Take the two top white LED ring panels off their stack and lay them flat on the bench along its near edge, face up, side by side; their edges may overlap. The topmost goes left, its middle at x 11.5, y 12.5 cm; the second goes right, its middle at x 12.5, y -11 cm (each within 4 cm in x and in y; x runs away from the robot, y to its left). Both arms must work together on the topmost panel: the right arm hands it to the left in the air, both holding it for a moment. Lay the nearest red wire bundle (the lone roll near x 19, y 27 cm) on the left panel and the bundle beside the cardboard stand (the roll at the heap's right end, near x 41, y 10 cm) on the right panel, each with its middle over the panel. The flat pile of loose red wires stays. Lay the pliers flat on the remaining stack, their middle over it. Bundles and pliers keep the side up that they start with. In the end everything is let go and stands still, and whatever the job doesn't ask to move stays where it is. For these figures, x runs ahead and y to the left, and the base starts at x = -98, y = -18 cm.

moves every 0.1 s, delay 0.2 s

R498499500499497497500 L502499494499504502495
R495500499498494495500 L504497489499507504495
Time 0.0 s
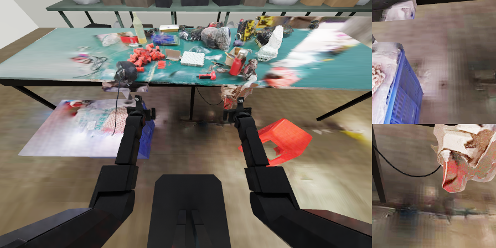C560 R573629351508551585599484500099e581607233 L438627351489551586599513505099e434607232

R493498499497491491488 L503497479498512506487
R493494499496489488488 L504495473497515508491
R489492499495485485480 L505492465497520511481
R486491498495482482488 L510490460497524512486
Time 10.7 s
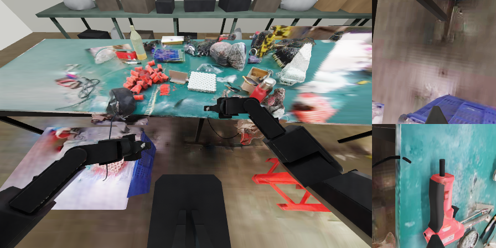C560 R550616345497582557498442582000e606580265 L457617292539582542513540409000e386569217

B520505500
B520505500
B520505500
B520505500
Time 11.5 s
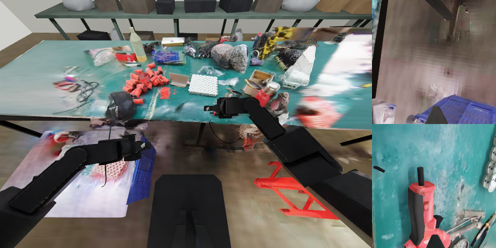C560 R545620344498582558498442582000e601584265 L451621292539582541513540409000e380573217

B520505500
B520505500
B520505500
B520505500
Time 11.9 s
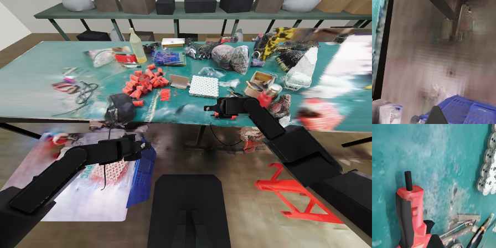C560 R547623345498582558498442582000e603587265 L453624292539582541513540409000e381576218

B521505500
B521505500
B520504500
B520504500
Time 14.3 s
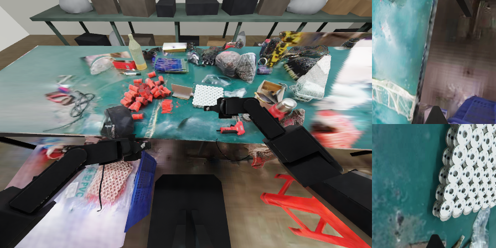C560 R549622346497582557497442582000e606586267 L456623292539582542514540409000e385575218

B520505500
B520505500
B520505500
B520505500
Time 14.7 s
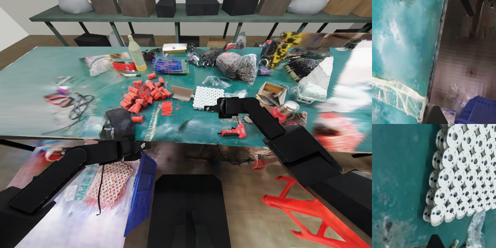C560 R549620344498582558498442582000e604584264 L455621291539582541513540409000e383573217

B520505500
B520505500
B520505500
B520504500
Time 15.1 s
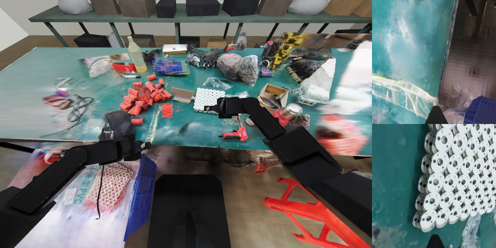C560 R547621342497582557498442582000e603585262 L454622289539582542513540409000e383574214

B520504500
B520504500
B520505500
B520505500
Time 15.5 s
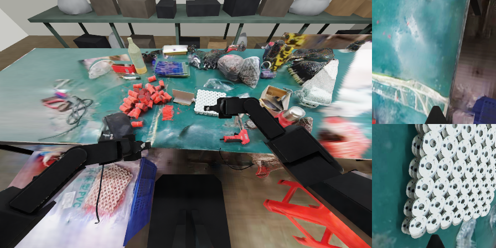C560 R548622343498582557498442582000e604586264 L455623291539582542513540409000e383575216

B521505500
B521505500
B521505500
B520505500
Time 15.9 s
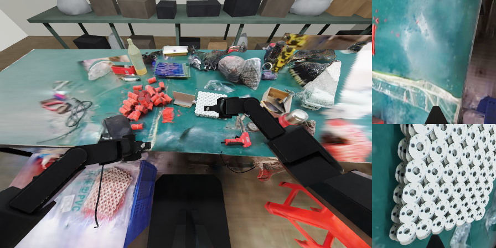C560 R547621347498582557498442582000e603585268 L454622295539582541513540409000e382574221

B520505500
B520504500
B520504500
B520504500
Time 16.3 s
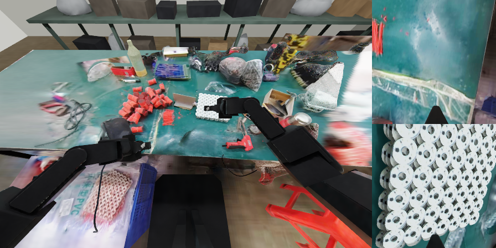C560 R548617345497582557498442582000e604581265 L454618292539582542514540409000e384570217

B515504500
B510503500
B506502500
hold
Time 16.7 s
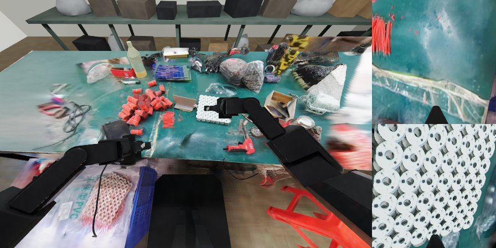C559 R549619347497582557497442582000e605583268 L455620294539582542514540409000e385572219

hold
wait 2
R500511510
R501522520
R504529526
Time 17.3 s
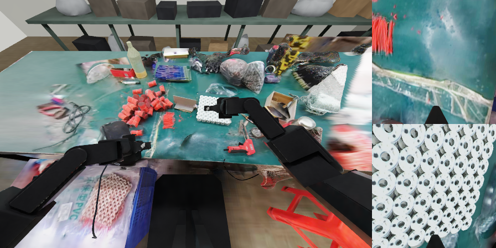C559 R549619347496582558497442582000e605583268 L456620294539582542514540409000e385572219

R499518517
R497518516
R498523522
R500528527
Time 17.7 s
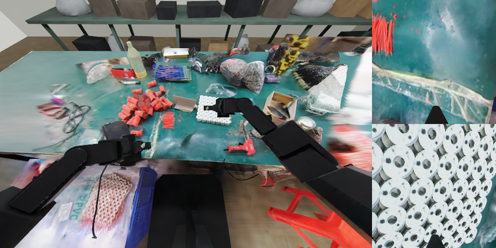C559 R550628355497582557497443582000e603582273 L456620294539582542514540409000e385572219

R501529523
R501530519
R500527509
R499522503
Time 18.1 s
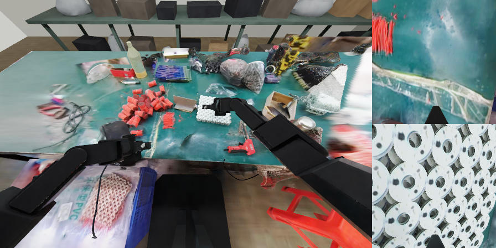C559 R550637364496581558498442581000e598580278 L456620294539582542514540409000e385572219

R498511500
R498508498
R499505489
R500505481
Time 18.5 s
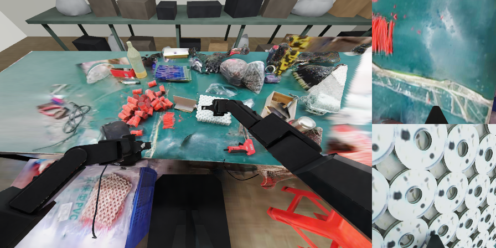C559 R550642367497581558498442581000e596580280 L456620294539582542514540409000e385572219

R499505474
R500505471
R503505480
R503505482
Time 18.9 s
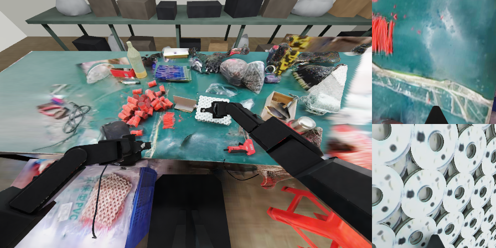C559 R549642362497581559497441581000e597582277 L456620294539582542514540409000e385572219

R503505482
R504506479
R504506485
R503505487
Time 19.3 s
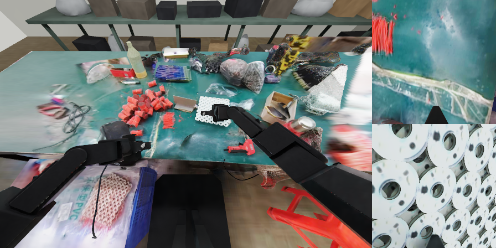C559 R549642357497581559497441581000e599584273 L456620294539582542514540409000e385572219

R503505487
R504506484
R504506485
R504506486
